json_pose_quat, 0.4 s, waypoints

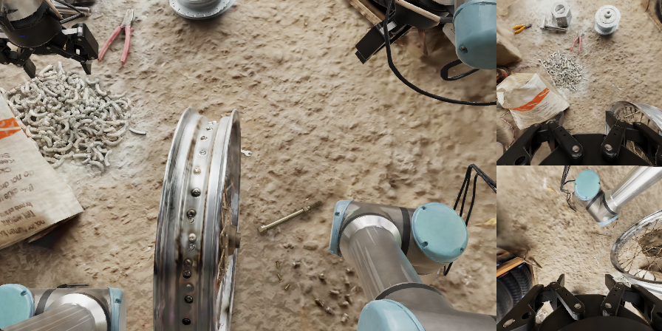R 261 -306 477, 26 13 -96, -45 89 0, 87. L 337 225 444, 10 1 -100, -10 -99 -2, 88. Camera -197 7 1051, 44 -9 -90, -19 -98 0
{"right": {"position": [0.261, -0.306, 0.477], "rotation": [0.145, -0.231, 0.962, 0.035], "gripper": 0.087}, "left": {"position": [0.337, 0.225, 0.444], "rotation": [0.009, -0.997, 0.051, -0.049], "gripper": 0.088}}

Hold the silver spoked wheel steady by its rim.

{"right": {"position": [0.165, -0.175, 0.527], "rotation": [0.057, -0.412, 0.908, 0.051]}, "left": {"position": [0.296, 0.121, 0.484], "rotation": [0.026, -0.989, 0.089, 0.119]}}
